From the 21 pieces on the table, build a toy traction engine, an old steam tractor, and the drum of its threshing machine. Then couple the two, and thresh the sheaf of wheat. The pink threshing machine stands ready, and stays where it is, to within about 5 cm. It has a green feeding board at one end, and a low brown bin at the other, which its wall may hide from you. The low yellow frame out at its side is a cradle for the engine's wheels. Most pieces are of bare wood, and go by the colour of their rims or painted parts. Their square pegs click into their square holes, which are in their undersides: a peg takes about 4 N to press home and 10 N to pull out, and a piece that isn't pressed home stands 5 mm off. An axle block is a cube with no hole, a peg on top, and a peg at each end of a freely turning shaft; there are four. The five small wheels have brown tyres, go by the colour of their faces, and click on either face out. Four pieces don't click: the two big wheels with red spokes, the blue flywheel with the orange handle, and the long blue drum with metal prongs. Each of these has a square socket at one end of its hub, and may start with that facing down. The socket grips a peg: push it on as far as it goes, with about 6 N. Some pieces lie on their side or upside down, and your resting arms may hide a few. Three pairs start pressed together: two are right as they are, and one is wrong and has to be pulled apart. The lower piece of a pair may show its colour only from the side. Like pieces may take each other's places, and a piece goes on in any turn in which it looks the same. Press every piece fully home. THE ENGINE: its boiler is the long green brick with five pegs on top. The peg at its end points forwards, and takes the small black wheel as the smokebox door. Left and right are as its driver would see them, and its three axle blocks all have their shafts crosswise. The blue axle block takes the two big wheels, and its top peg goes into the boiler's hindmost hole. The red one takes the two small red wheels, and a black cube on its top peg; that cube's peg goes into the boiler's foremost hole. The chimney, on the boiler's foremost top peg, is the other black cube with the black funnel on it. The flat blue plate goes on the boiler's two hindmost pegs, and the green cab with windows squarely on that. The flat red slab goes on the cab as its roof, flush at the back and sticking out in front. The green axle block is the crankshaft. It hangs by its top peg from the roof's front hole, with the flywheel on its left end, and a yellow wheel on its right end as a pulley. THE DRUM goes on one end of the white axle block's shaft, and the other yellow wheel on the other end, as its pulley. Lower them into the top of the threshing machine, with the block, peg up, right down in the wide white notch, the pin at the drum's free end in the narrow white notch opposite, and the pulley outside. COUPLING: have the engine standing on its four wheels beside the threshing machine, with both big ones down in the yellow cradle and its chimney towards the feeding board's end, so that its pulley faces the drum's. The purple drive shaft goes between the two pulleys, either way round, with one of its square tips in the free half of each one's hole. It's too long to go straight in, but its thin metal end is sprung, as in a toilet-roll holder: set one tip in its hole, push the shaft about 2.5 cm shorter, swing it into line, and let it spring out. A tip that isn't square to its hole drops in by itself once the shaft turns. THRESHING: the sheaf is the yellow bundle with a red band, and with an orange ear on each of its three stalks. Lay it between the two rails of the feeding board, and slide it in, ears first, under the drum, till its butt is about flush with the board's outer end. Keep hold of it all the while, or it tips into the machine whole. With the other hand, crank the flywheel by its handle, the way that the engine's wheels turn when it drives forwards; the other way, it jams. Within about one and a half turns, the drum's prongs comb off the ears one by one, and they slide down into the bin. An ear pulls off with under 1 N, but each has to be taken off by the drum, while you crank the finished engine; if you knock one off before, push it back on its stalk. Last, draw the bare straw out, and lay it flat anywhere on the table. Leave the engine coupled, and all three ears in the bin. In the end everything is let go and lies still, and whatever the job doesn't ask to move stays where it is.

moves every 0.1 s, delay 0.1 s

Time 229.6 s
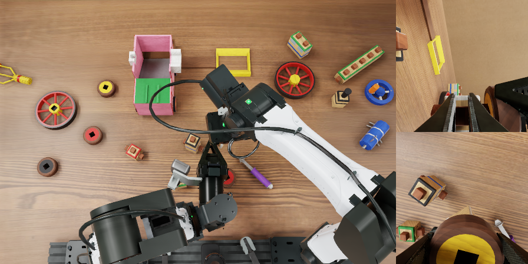C571 R511692316483597517597514518051 L506697315500508600511401508013

hold
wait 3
R501509496497500498490 L502493501501500497490
R502518493495500498490 L503487501502499493490
R504523490494498498490 L504481502503499490490
R506527488492497498490 L506475503504498486490
